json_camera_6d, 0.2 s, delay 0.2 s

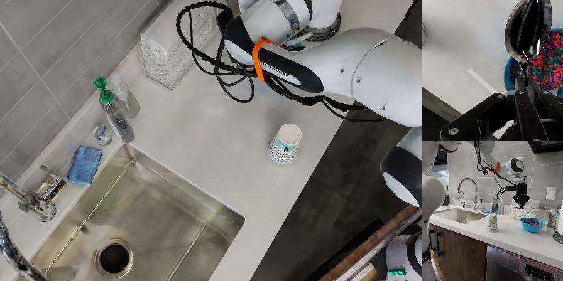R 156 -227 1081, 23 33 92, -27 -88 38, 9. Camera 1062, 0 -39 -92
{"arm": {"position": [0.156, -0.227, 1.081], "rotation": [-0.933, 0.339, 0.118, -0.272, -0.882, 0.385], "gripper": 0.009}}

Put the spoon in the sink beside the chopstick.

{"arm": {"position": [0.114, -0.167, 1.057], "rotation": [-0.912, 0.407, 0.040, -0.364, -0.851, 0.378], "gripper": 0.000}}
